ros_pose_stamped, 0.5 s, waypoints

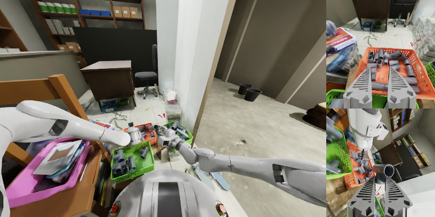R 570 66 224, 78 59 -22, 42 -23 88, 36. L 593 274 121, 64 27 -72, 40 -92 1, 65. Base. Camera 40 23 758, 84 0 -55, 0 -100 0
right_pose: {position: {x: 0.5702, y: 0.0661, z: 0.2244}, orientation: {x: 0.497, y: 0.601, z: 0.608, w: 0.146}}
right_gripper: {position: 0.0361}
left_pose: {position: {x: 0.5934, y: 0.2736, z: 0.1205}, orientation: {x: -0.908, y: -0.191, z: -0.365, w: 0.072}}
left_gripper: {position: 0.0651}
base: {forward: 0.0000, left: 0.0000, turn_left: 0.000}

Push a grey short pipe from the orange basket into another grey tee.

right_pose: {position: {x: 0.6021, y: 0.0609, z: 0.2308}, orientation: {x: 0.498, y: 0.563, z: 0.642, w: 0.146}}
right_gripper: {position: 0.0000}
left_pose: {position: {x: 0.5966, y: 0.2767, z: 0.0884}, orientation: {x: -0.894, y: -0.211, z: -0.386, w: 0.087}}
left_gripper: {position: 0.0665}
